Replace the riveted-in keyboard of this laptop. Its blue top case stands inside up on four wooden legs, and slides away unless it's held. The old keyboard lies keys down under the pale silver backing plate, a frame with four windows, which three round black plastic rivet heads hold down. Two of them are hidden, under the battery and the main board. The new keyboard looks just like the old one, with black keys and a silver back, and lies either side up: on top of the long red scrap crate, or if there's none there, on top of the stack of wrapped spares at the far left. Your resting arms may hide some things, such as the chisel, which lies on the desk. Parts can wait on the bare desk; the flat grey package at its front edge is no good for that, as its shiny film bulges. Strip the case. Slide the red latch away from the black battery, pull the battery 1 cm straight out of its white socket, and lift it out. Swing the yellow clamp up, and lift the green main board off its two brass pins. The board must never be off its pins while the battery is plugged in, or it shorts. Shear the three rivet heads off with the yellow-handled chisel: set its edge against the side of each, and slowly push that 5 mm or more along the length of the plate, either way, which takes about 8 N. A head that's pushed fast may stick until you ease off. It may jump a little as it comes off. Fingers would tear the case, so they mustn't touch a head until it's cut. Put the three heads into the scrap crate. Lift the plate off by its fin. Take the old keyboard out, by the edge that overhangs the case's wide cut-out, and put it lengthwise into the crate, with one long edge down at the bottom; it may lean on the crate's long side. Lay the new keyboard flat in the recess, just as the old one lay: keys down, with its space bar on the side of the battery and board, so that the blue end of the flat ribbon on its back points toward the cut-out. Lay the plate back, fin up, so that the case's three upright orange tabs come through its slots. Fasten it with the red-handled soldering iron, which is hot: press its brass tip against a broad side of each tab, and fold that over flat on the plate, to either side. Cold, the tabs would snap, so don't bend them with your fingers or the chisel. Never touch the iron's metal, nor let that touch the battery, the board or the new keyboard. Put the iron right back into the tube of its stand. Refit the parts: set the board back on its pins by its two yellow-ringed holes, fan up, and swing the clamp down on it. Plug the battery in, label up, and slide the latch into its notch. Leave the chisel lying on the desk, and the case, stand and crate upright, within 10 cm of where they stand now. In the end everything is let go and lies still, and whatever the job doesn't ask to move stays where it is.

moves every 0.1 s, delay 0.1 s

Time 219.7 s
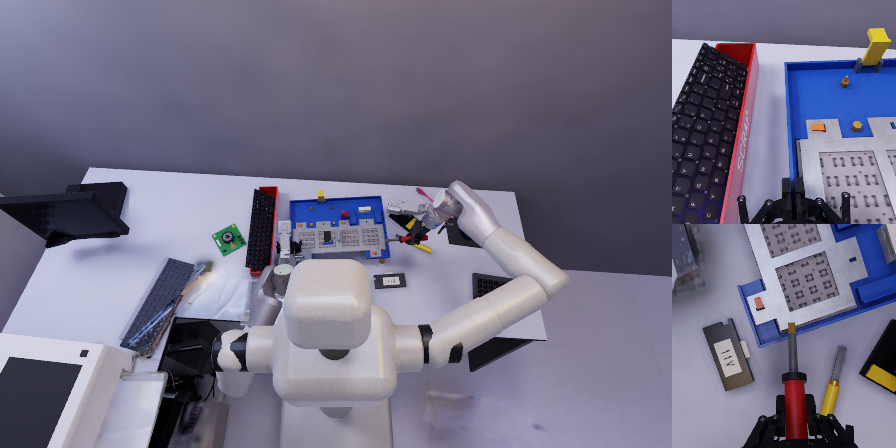C559 R564782405472596508533502594019e616702331 L454801411495556583600500506004e424785289

R538498541497523494490
R539506540497523493490
R538512539497523493490e483509525
R529513529497518495490e485511521
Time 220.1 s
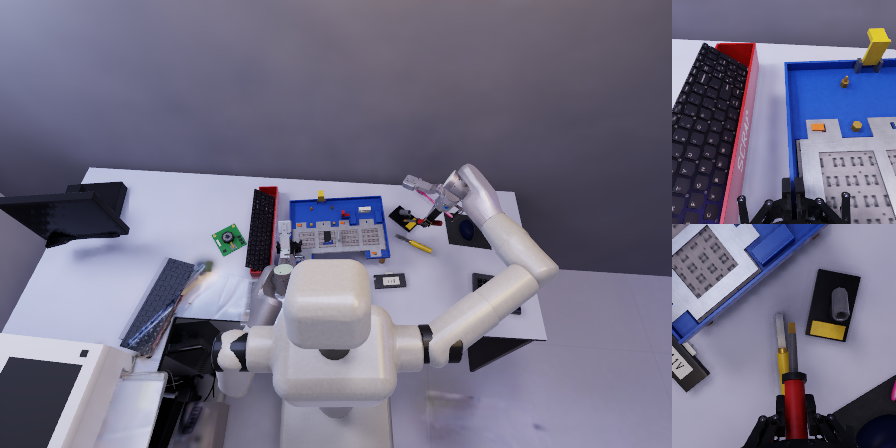C559 R580783422484598512562501578019e611702338 L454801411495556583600500506004e424785289

R521514521498513497490
R506514514499507498490
R495514511
R493510505
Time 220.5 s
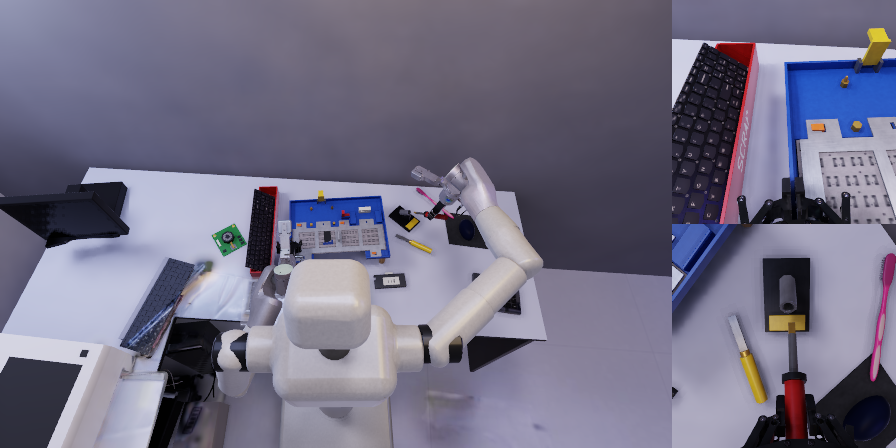C559 R583788429488598513571500570019e606705344 L454801411495556583600500506004e424785289

R498504501
hold
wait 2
R499502502499500500490 L500499500500500500519
R497504503498499499490 L500497500500500500519
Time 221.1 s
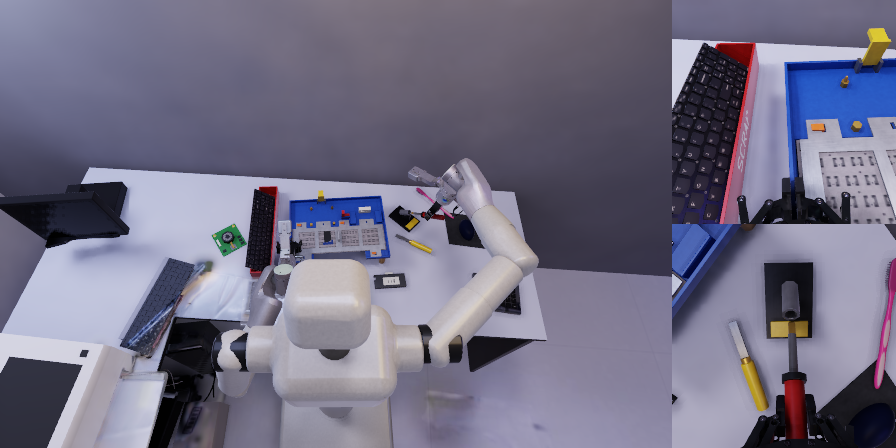C559 R583789429488599512571500570019e604706346 L454801411495556583600500506006e424785289

R495507504 L500497500500500500518
R494508506 L500497500500500500506
R494509506 L500487500
R492509507 L500476500
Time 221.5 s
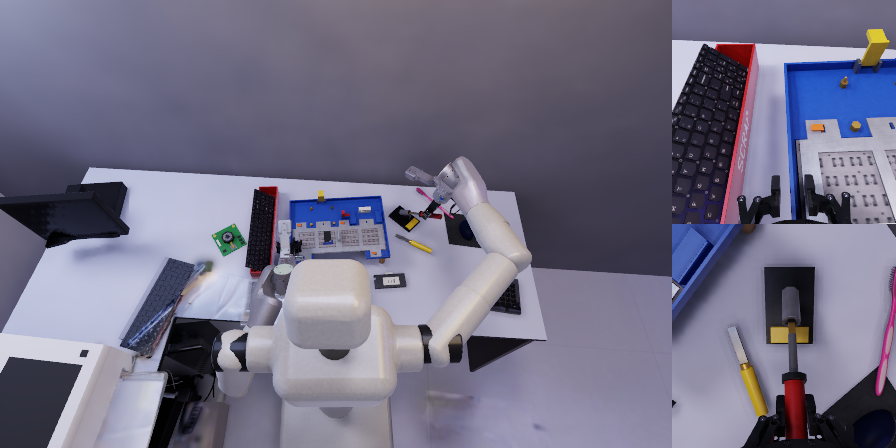C559 R581792431489599511570500571019e601707349 L454799410495557582600501506023e423785289

R492509506 L486479505501502499500
R493509506 L473488508501505499500e464491505
R496506503 L451494511500506502509e446483505
R498503501 L441493514499507503509
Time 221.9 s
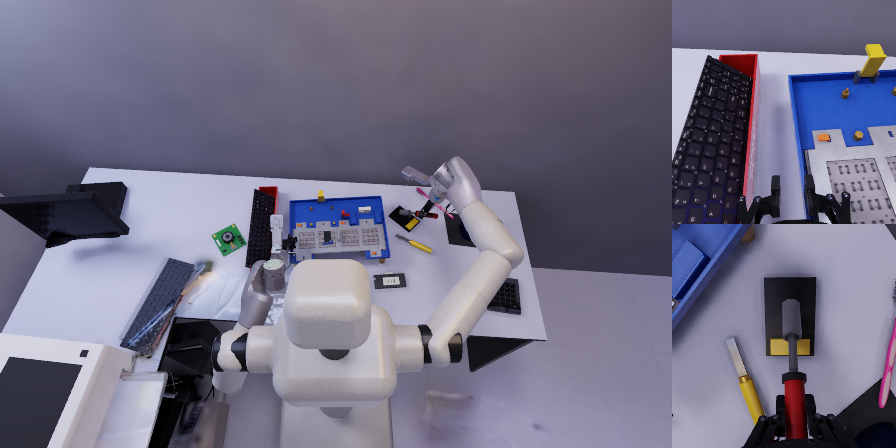C559 R578795433489599510570500571019e599709351 L446794413502557582600498498026e415782291

L434495514496505503514
L434497514493503503509
L436500515492502503513
L436502515492502502509e451460516
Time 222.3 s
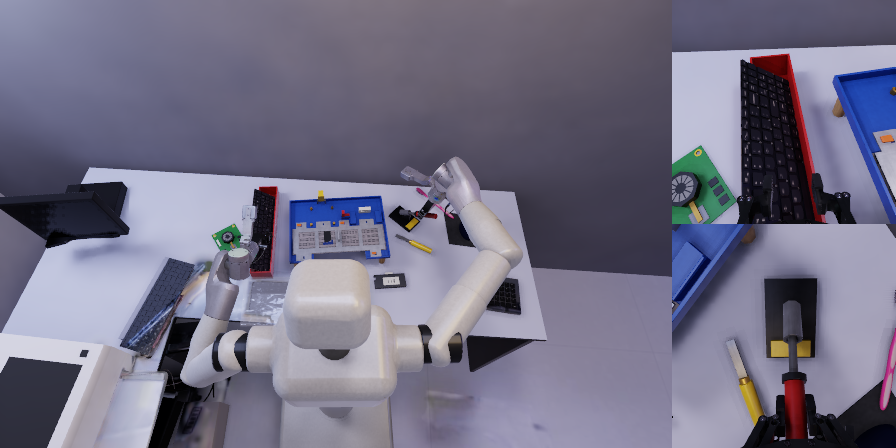C559 R578795433489599510570500571019e599709352 L423793418507564577600500491041e396771295

L437508514490503502514e451453517
L435513514489503504510
Re499494500 L443523512489503503514
Re499494501 L448532511489504503509
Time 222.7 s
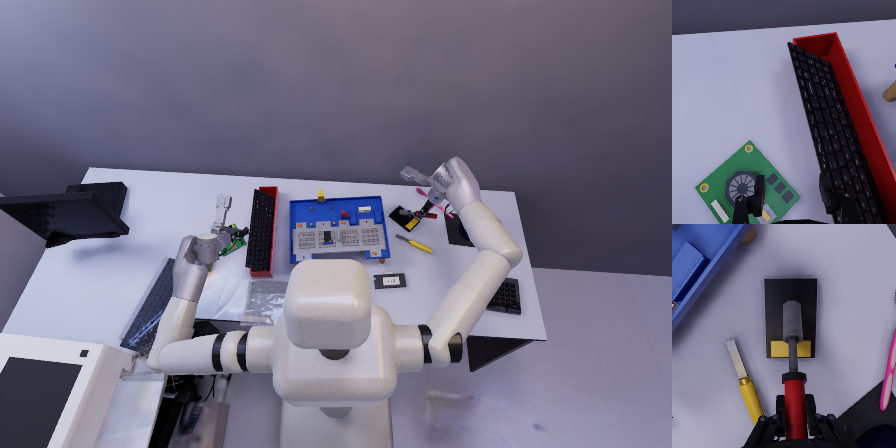C559 R578795433488599511571501571019e599709352 L400799423511574566599499485056e382757302

R501499500 L464533507492504502506e488475519
L477527505495503502500e494485514
L491516501497502501500
L496505501
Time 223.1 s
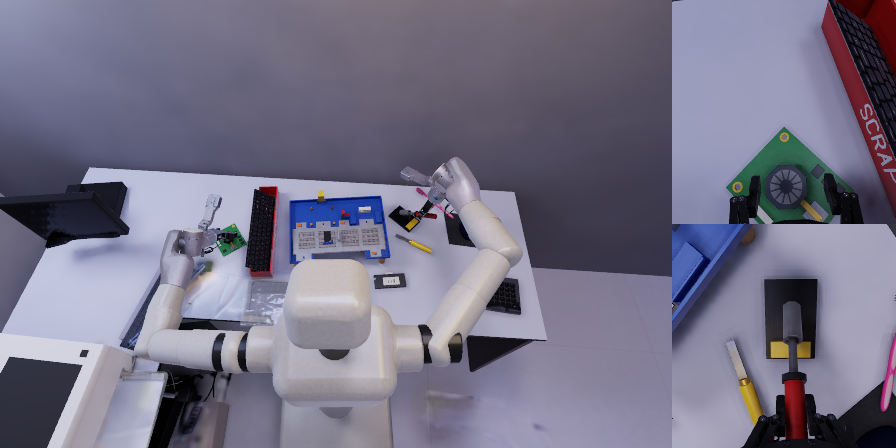C559 R578795433489599510570501571019e598708352 L391810424512580559598500480061e378750307

L498499501
hold
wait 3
R497504503 L499510500
R493510507 L498520500
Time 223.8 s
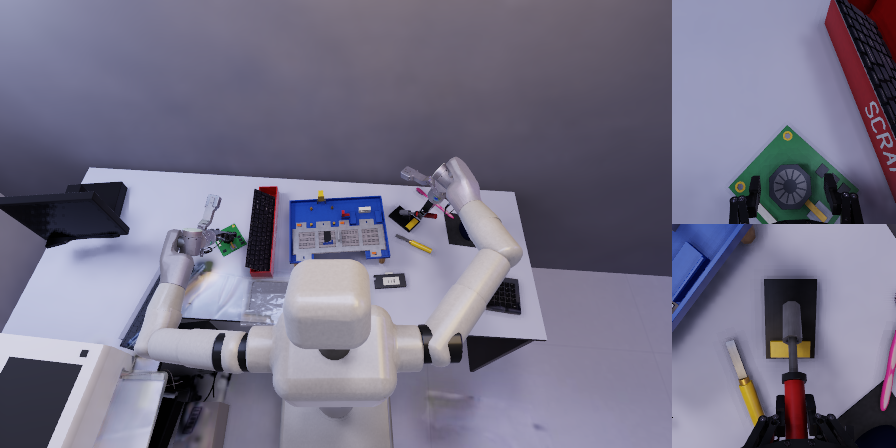C559 R578795434489599511570500571019e597708353 L390811425512580559598500480061e378750308

R490514509 L500522499
R489515509 L502518498
R491512508 L502510499500499500460
R492510506 L502506499500500500460
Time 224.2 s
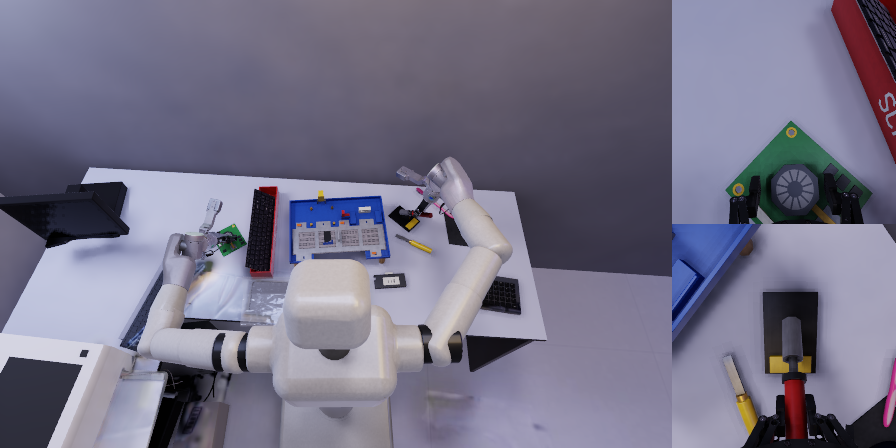C559 R575799438489599511570500571019e593711356 L389817424511580559598500480051e379751308

R495507503500501500516 L502502500500500499460
R497507499500500500516 L501501500500500500460
R499505496499500500518 L501498500500500500460
R500500498499500500508 L501496500500500500460
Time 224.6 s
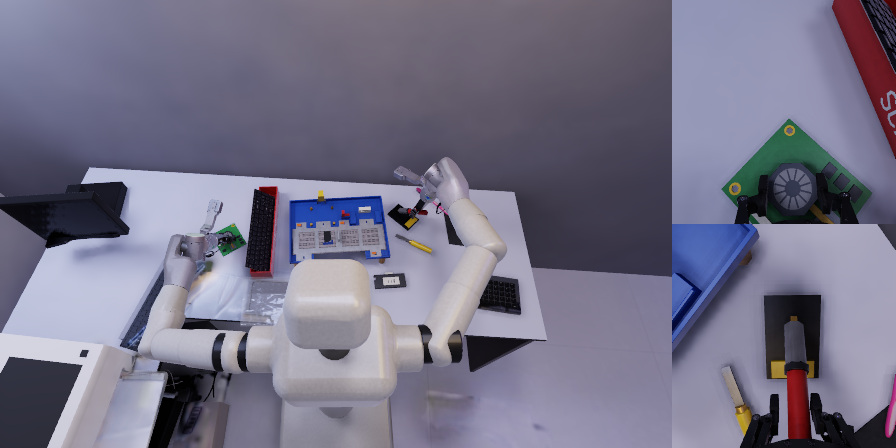C559 R573801439489599511570500571034e591712357 L390818425512580559598500480046e379751308

R502494498500501500507 L501487500
R504488499500501500505 L500478500
R504478498 L500483501
R506470497 L500492502
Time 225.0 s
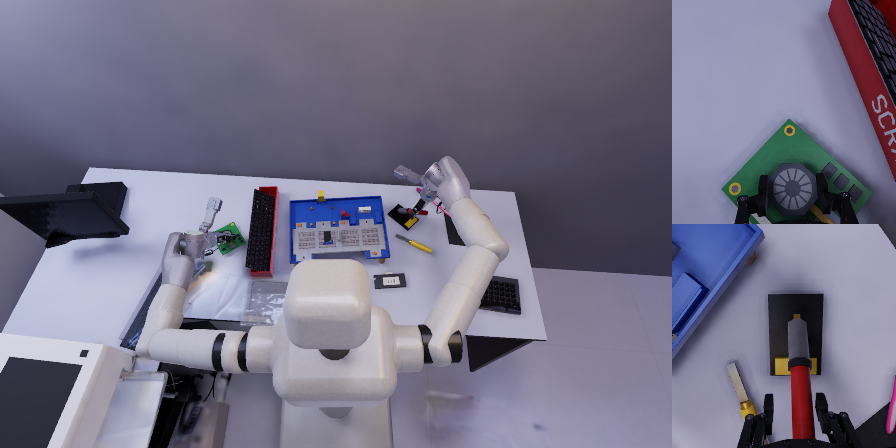C559 R573797437488599510571501571041e592709356 L390812424512580559598500480046e378750308

R502466492498495497500
R498464487495490495500
R491471472494483494505
R486477459495478493505
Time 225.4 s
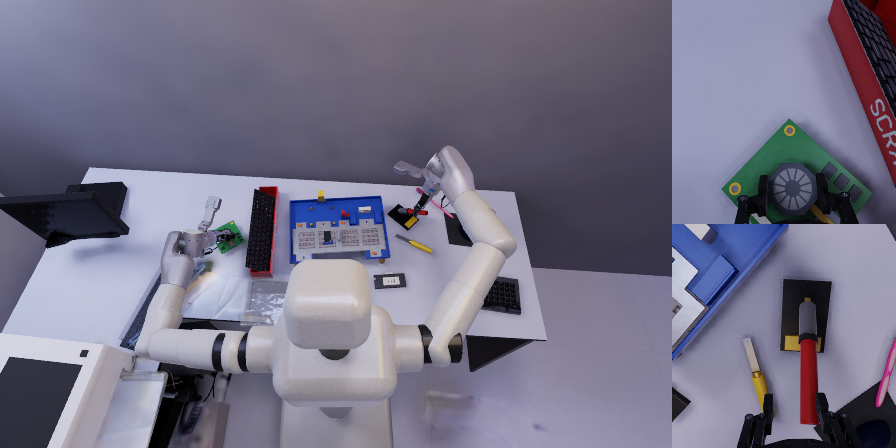C559 R572784431493600503561502579043e595701354 L390812424512580559598500480046e378750308

R485498448496477494508
R486513446498478496506e522486478 Le497495501
R487528444499479498508e523497479 Le497494501
R488532445500481499506
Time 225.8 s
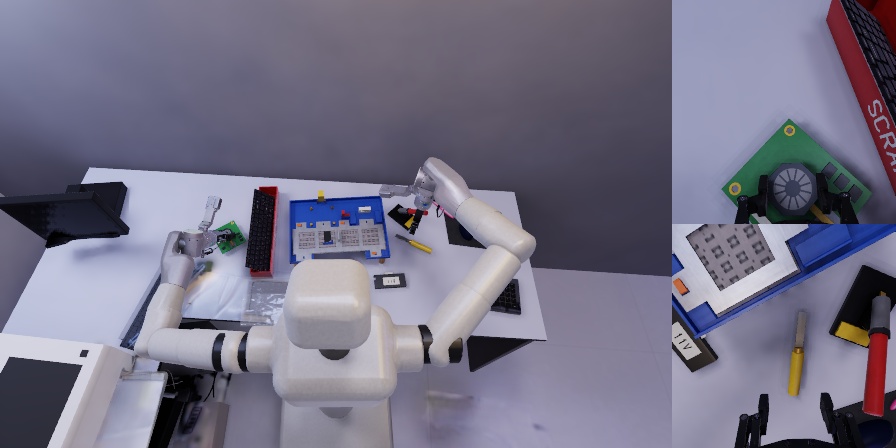C559 R566788410500600498533502594052e602695347 L390812424512580559598500480046e378749308

R488537447500483500508
R488541448500484500506
R487544447501484500508
R486544447502484501506
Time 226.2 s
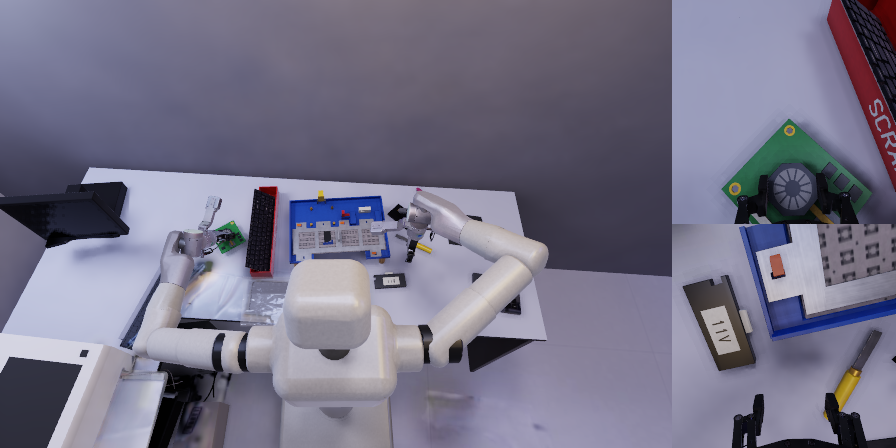C559 R561803392501600502510498600061e608699341 L390812424512580559598500480046e377749308

R486532454502486501500
R488519462502488501500
R493508480502494500500e507510491
R498504491e505508494
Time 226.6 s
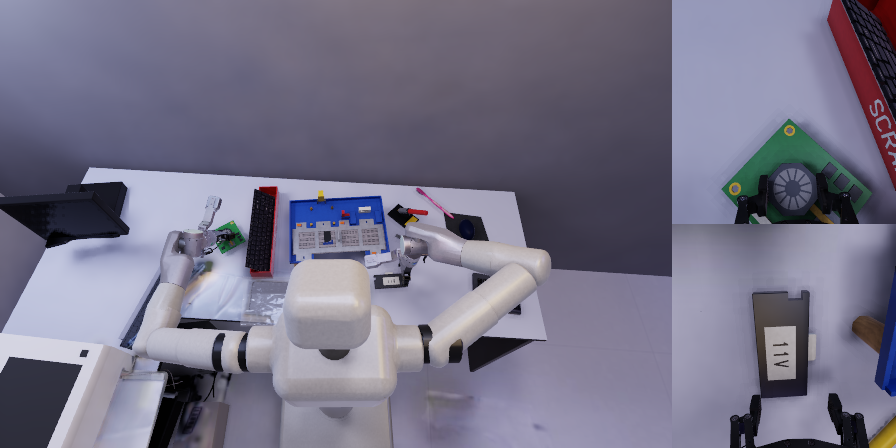C559 R557811378500600506493494600065e612703338 L390812424512580559598500480046e377748308

R500502497
R501501498
hold
hold
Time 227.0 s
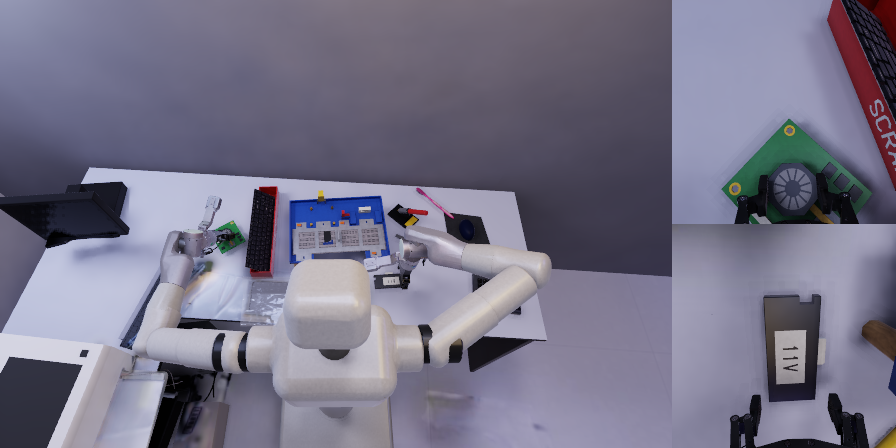C559 R556812378500600506494494600065e612705337 L390812424512580559598500480046e377747308

hold
R501512500 L500485500501502499490
R500523500 L500469501503505499490
R499522499 L510451503506507500490
R499516498 L523444503507509500490
R499509499 L540449502506510500490
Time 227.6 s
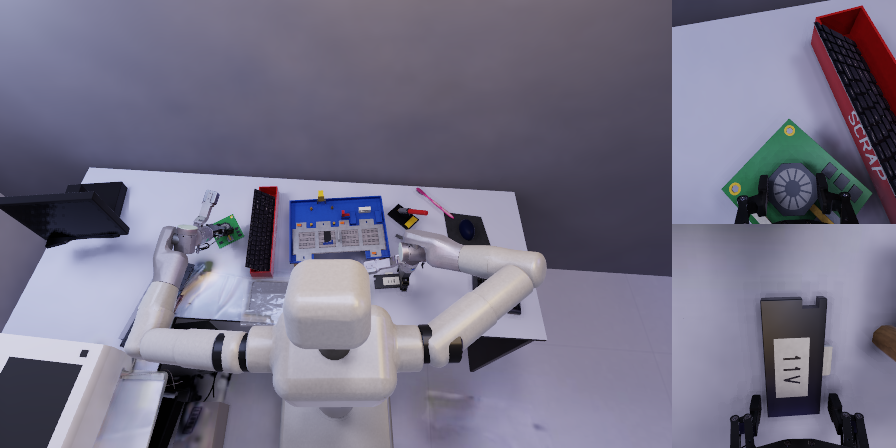C559 R557819378500600506494494600065e611708339 L395796425518576563596500471046e374743307

R499506499 L548456501506509500490
R499503499500499501460 L558464501505509499490
R499501500500499501460 L561471501504509500490
R500500500500500500460 L566476502504508500490
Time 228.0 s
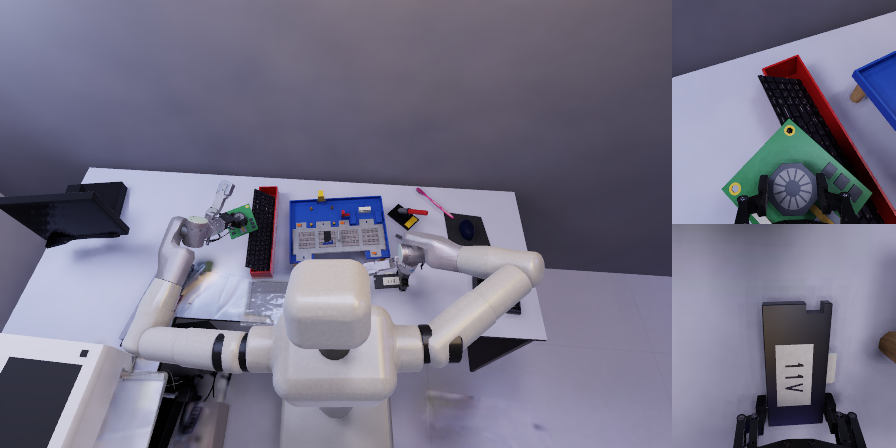C559 R556820378499600506493494600052e611709339 L415781425525572565592503461046e375744309

R500500500500500500460 L568480501503508500490
R500498500500500500460 L570485501502509499490e516510528
R500495500500500500460 L570487502502509499490e518507531
R501486501 L568492503501508501490
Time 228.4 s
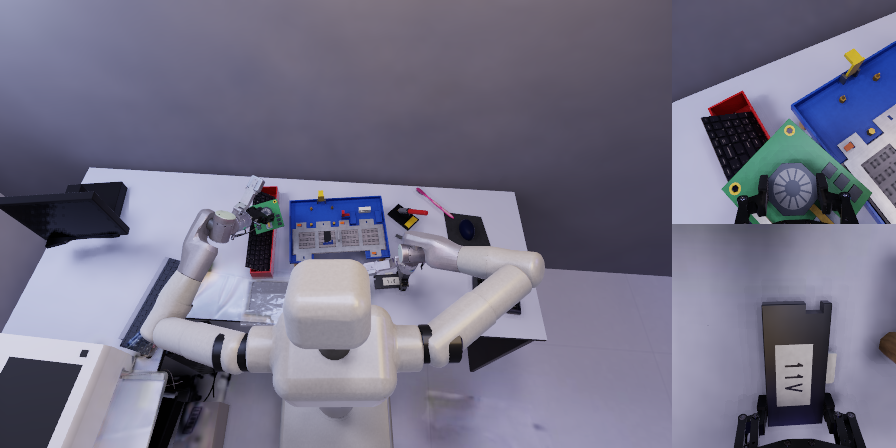C559 R556819377499600505493495600052e611708339 L440776426531570564587505452046e383750320

R501479501 L571496502500508501490
R500485503 L571503503498509500490
R500494503 L569509504497509500490e530499538
R501499501 L562520507494508502490
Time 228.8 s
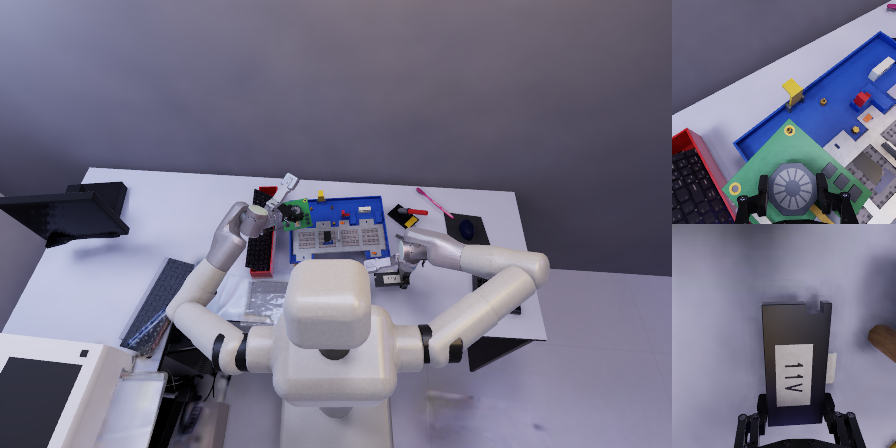C559 R556814377499600505493495600052e612706337 L467777428537572558582505442046e394753333

L558529508492509503490
L540532508492507503490e523486530
L523529508493505502490e512481523
L505521515496502502490
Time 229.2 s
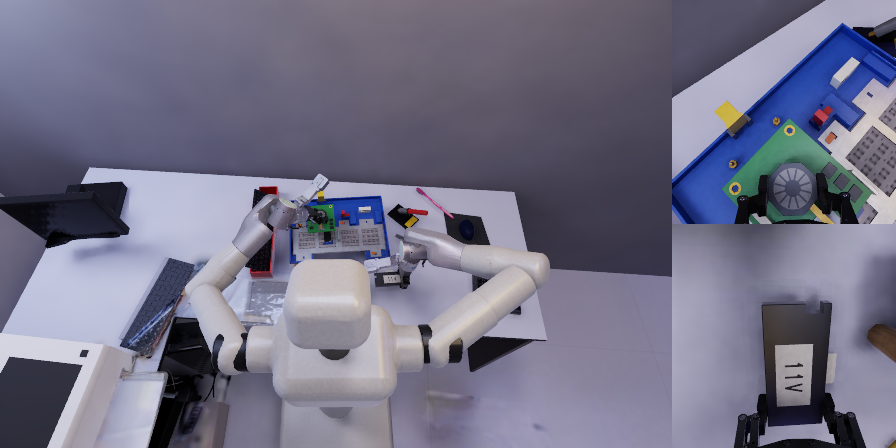C559 R556814377499600506493494600052e612706337 L484789430541579546575500434046e403750345

L500516520
L499510517
L500507512e501486508
L501502506e499488506
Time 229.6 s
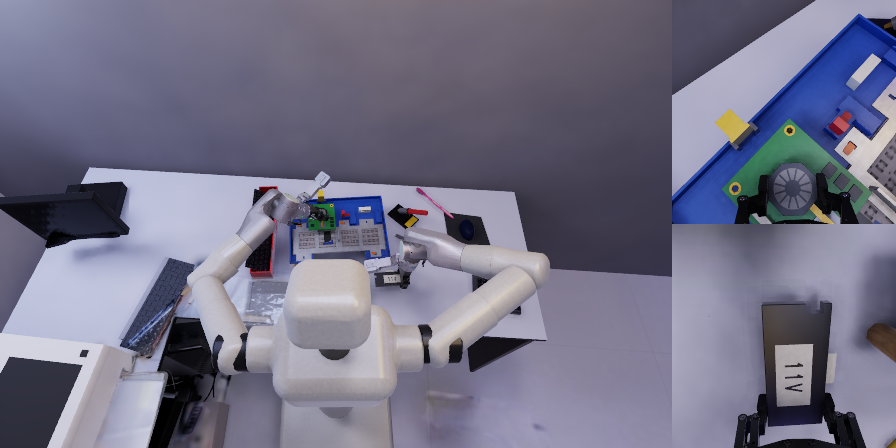C559 R556814378499600506493494600052e612706337 L484794436541580545575499434046e405745349

L498500503
hold
hold
hold
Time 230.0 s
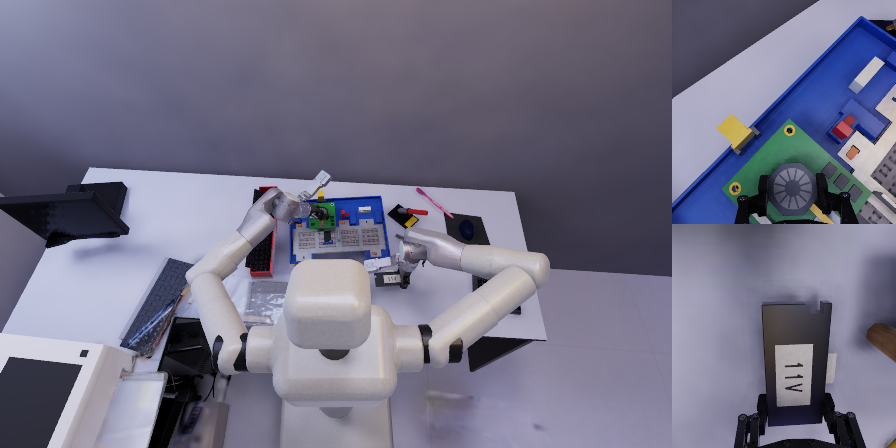C559 R556814378499600506493494600052e612706337 L484794437540580545575500434046e405743350

L500503500
L500505500501500500490
L500506499
L499506498
L499505500e496492502
L500505500e496490503
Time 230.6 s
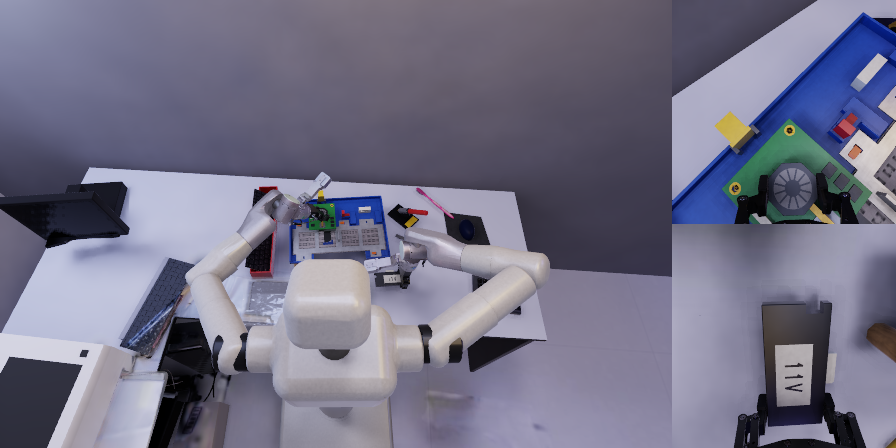C559 R556814378499600506493494600052e612706337 L484796437541579546575500434046e404743350

L498503500
L499501500
hold
hold
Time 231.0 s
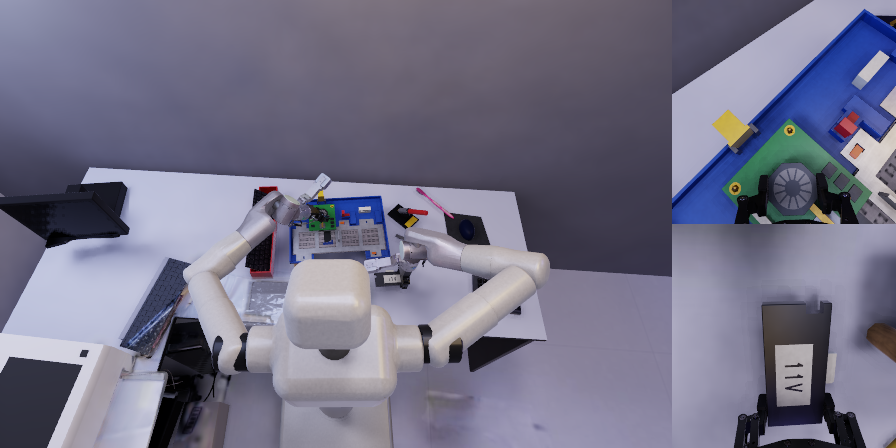C559 R556814378499600506493494600052e612706337 L484797437540579546575500434046e404741350

hold
L500502500
L500503500
L500503500500500500515
L500502500500500500515
L500502500500500500514
Le499495502
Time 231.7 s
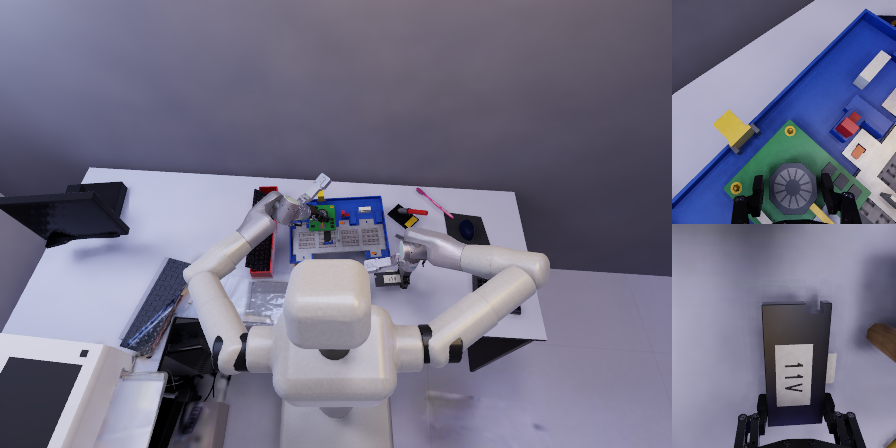C559 R556814378499600506493494600052e612706337 L484797438540579546575500434059e404741350

L501502499e499495502
hold
hold
hold
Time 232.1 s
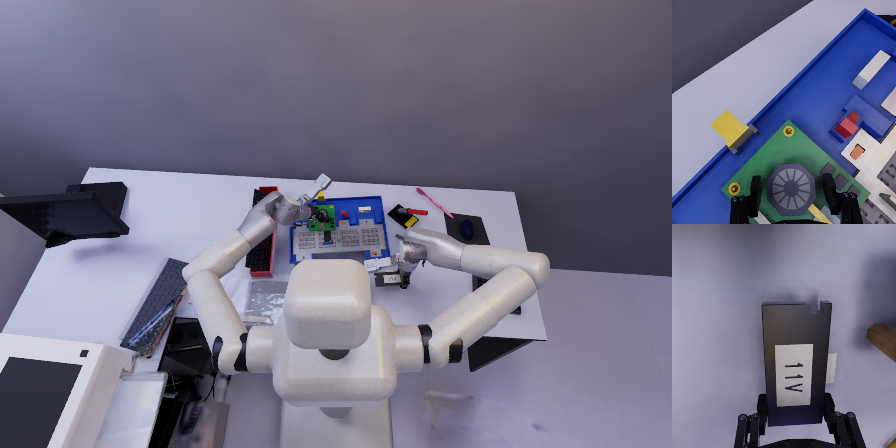C559 R556814378499600506493494600052e612706337 L484797437540579546575500434060e403740351

hold
L499490500
L499480500
L500479505502492500490
L501485508502484499490
L506492504501482498482e513514501
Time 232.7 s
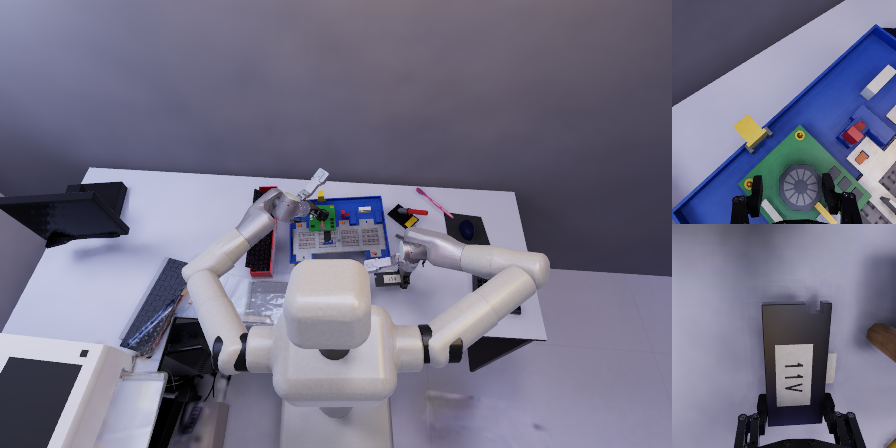C559 R556814378499600506493494600052e612706337 L482791440533579552583502444052e405741351

L505492505501482498487e514511503
L503491508502481499481
L505491509502481498487
L505494517501482498482
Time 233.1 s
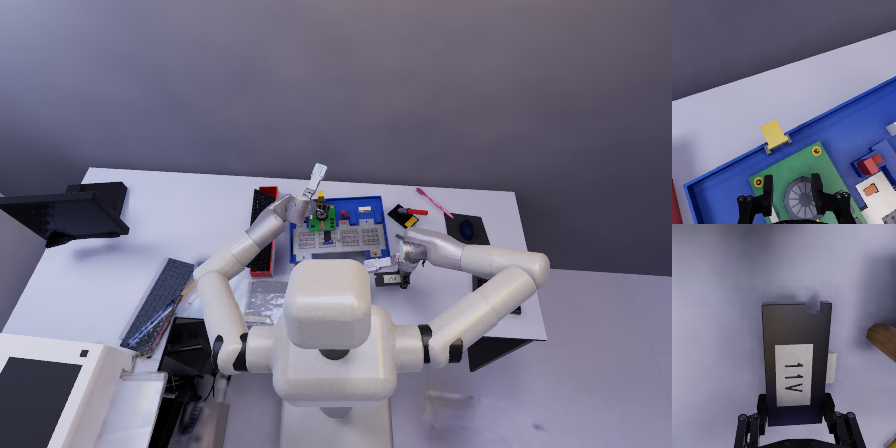C559 R556814378499600506493494600052e612706337 L482787443518577562595502470031e412745352

L503495527501482498488
L501496534502483499484
L502496536502485499489
L500497537501486499483
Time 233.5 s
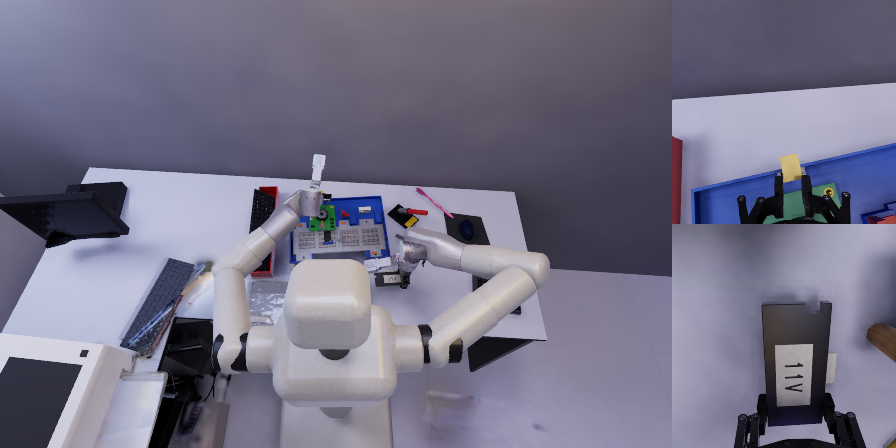C559 R556814378499600506493494600052e612706337 L482786456504575566600501494012e424745357

L499498537501486499488
L501504523501491499500
L502511508500497500500
L501517501
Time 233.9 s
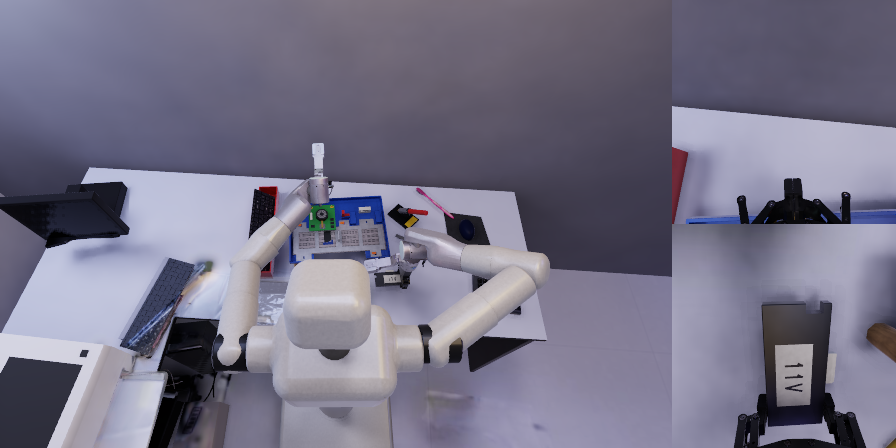C559 R556814378499600506493494600052e612706337 L481787466496574567600500507000e434742360

L501518500
L503508490
L503498481
L504497477
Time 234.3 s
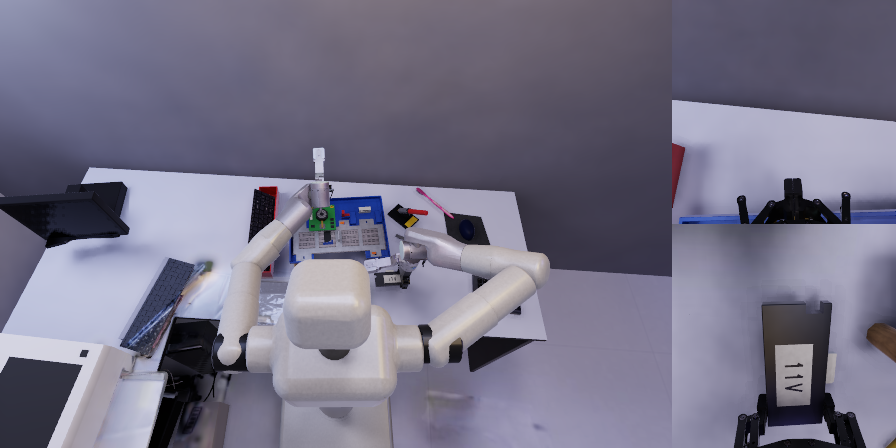C559 R556814378499600506493494600052e612706337 L481790462495574567600501507000e434745359

L503503477
L503507477
L503508477
R497485502498500501490 L502508483
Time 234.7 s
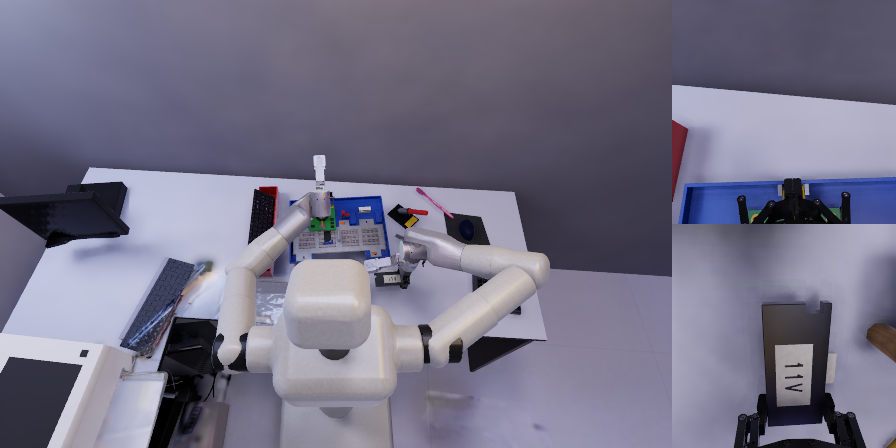C559 R556814378499600506493494600052e612705337 L482791454495574567600501507000e429749356

R494470503497500502490 L502509489
R488453515498500503490e500486498 L501509492
R484445523497500503490e496484503 L501509492
R483448538498500502490 L501507495
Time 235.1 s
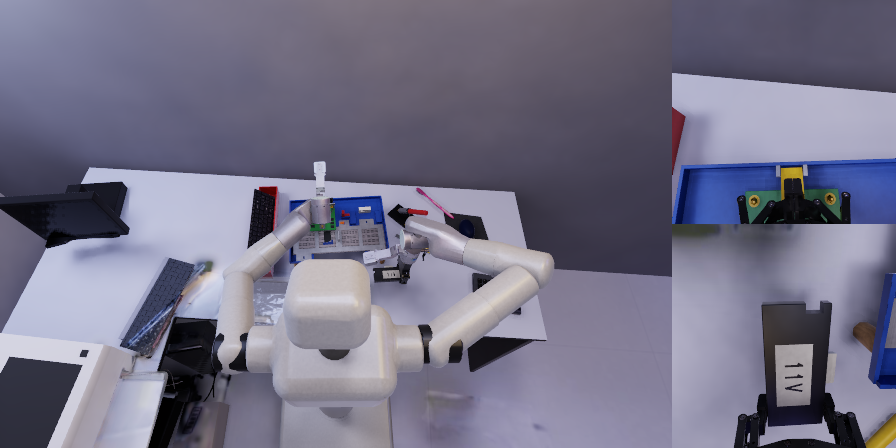C559 R553799380497600499494501600052e610700338 L482794450496574567600500507000e427751354

R481455546498499501490 L500505498e497498501
R480467555499499499490 L500503499e497496502
R479476559 L500502499
R479489560500499498490 L501490499
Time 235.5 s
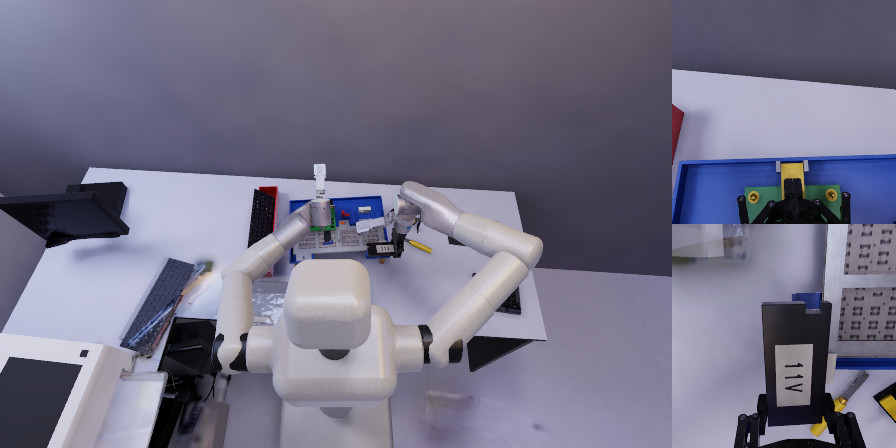C559 R546785400497600496493503600052e600695348 L482795450495574567600500507000e426751354

R479498560501499497490e448497537 L501479499
R478511558503500497490e447505534 L489475501507500501500
R479518558505500498490 L475478502514500503500
R482522542505500499490 L458495485516501503514
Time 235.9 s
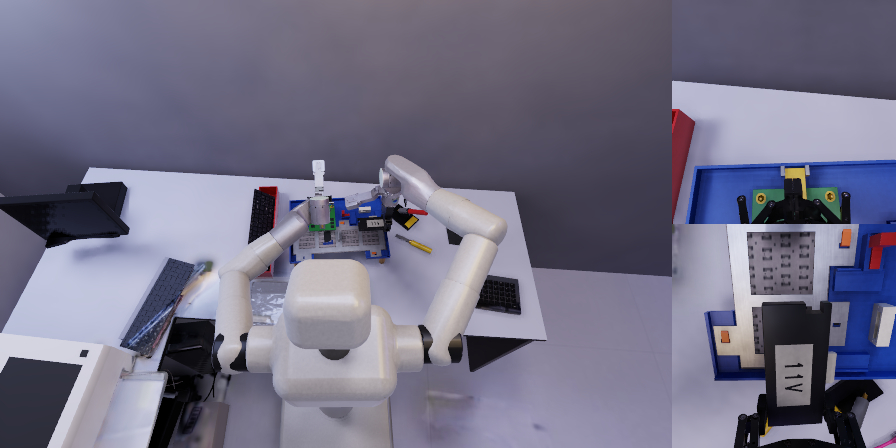C559 R539786424500600501493499600052e583696360 L477786451493567574600502507000e419751351

R486522528505500500490 L451506470515502503509
R491522514 L449520458508502501516
R496523507 L455525454503501499509
R498516502 L465521461501500499515e464507460
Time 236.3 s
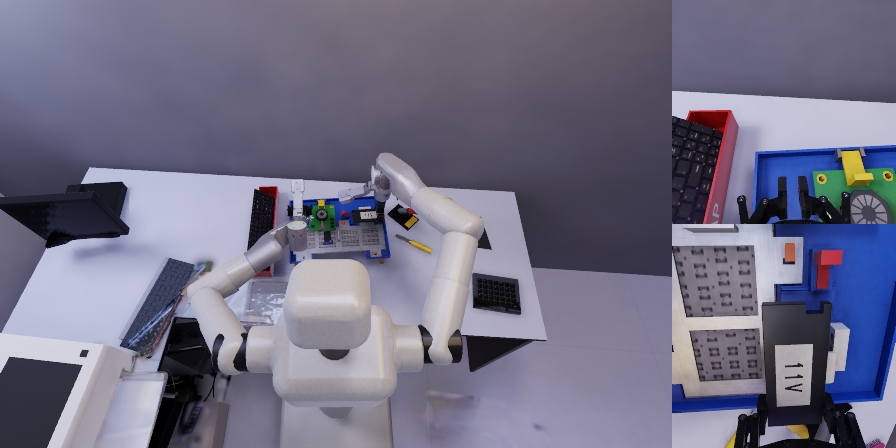C559 R536794433500600506494494600052e575701364 L458790437494555583600501506016e400754338

R498507499 L476517469499500499510e476505468
R498502499e495496501 L489509484499500498507
R498501500e495495501 L496503495
hold
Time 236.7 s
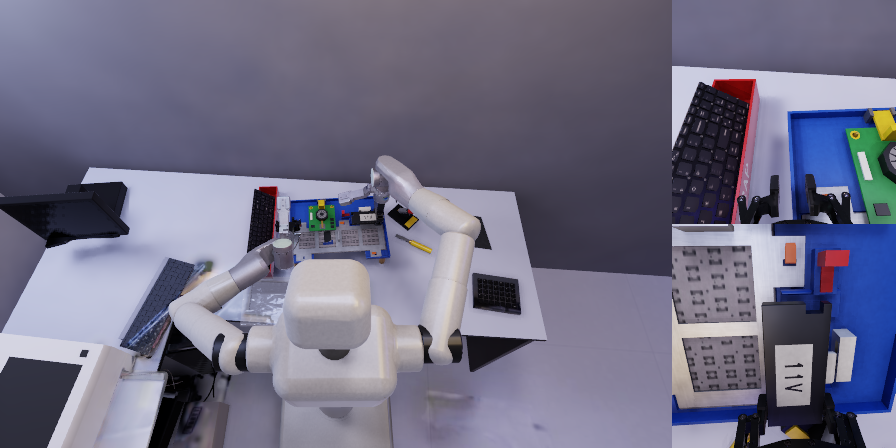C559 R536796432500600505494495600052e573703365 L452795429495556583600500506025e392756329

R498499501
hold
hold
hold
hold
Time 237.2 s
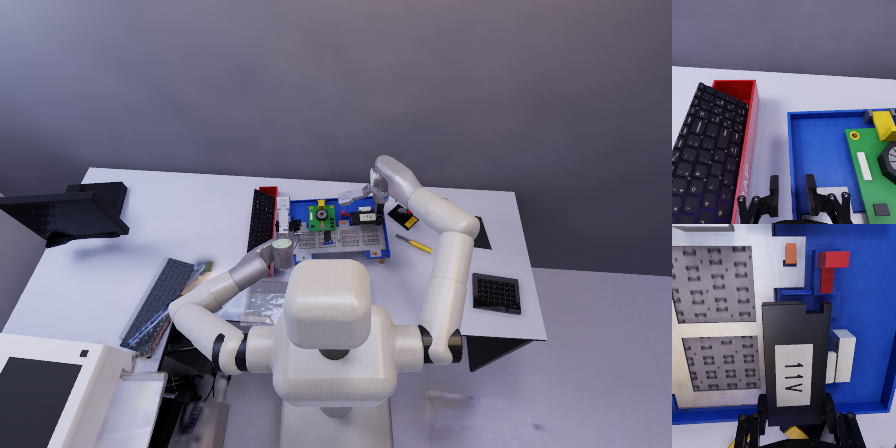C559 R535796432500600505493495600052e573702365 L452794429495556583600500506026e392756329

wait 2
R499503500 L501509500500499500492
R499506500499500501490 L502517501500499500492
R499507499 L501521499499500500494
R500507498 L500518499
R499506498 L499510499499500501482
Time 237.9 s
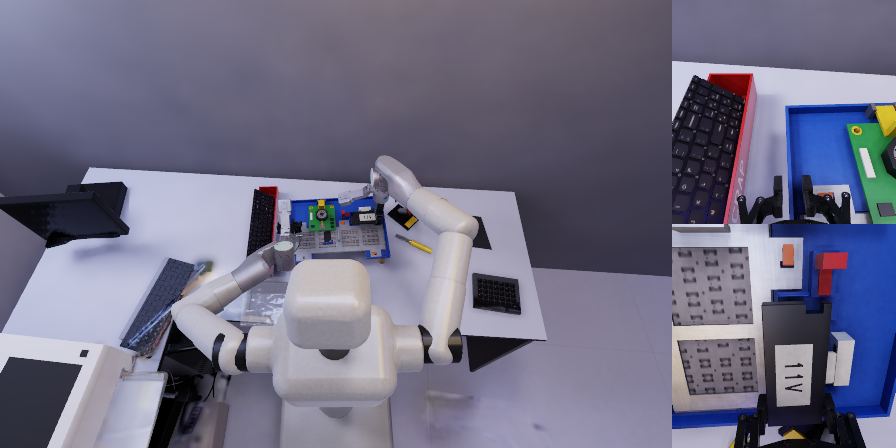C559 R535797433499600505493495600052e572703365 L453800430495555583600499507019e393757328

R499506498 L500506499499500501482
R500504498 L500502499500500500490
R500503499 L500501499
R500502499
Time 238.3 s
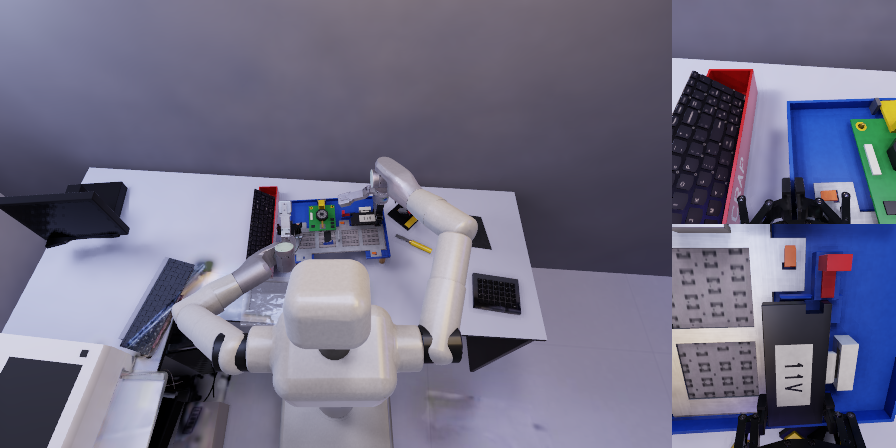C559 R535799433499600505493495600052e572704365 L453801430494556583600500507004e393758328

R500502499e498496500
R500501498e498496500
hold
hold
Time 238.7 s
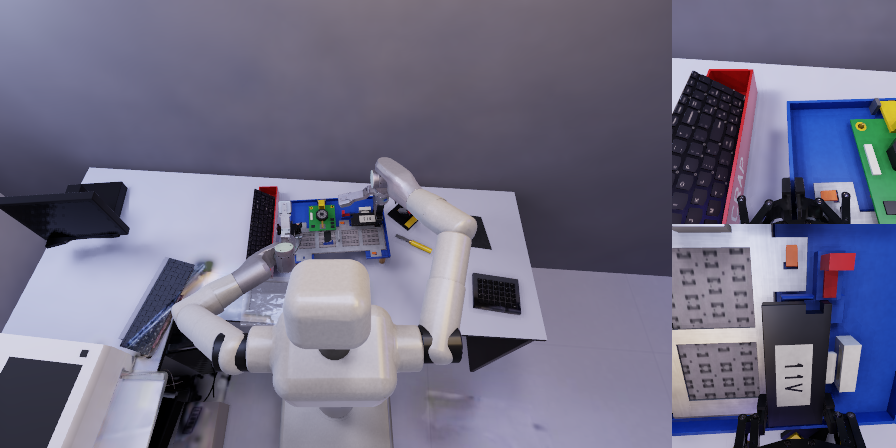C559 R535799432499600505493495600052e571703365 L453801430494556583600500507004e393758328

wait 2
R500502500
R500504500
R500504500500500500514
R500503499500500500511
R500502499500500500509
